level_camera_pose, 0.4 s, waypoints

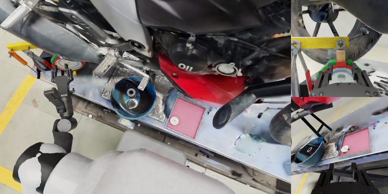R 153 778 -57, 5 17 98, 85 50 -13, 38. L -379 718 370, -15 -24 96, 99 1 15, 40. Camera 904, 0 95 30, 100 0 0
R538694236505517598585550487038 L405679343485476596599501515040

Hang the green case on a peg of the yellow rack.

done
